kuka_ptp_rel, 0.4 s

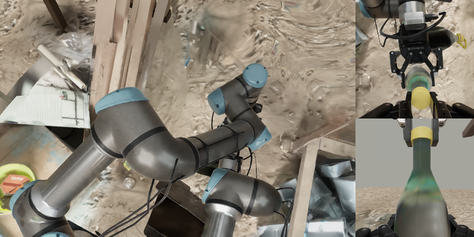R joints 99 13 67 -260 -85 180, 716 8 238, 97 25 0, 25 -97 0, 75. L joints 60 -37 76 -128 -90 -40, 705 5 363, -1 0 -100, -17 99 0, 31. Camera 156 -6 1675, 30 15 -94, 45 -89 0

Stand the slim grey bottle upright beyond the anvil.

R: PTP_REL {A1 0.02, A2 0.06, A3 0.01, A4 0.11, A5 -0.09, A6 0.01}
R: GRIP(35.3)
L: PTP_REL {A1 -0.05, A2 0.08, A3 -0.01, A4 -0.09, A5 0.00, A6 12.22}
L: GRIP(0.4)
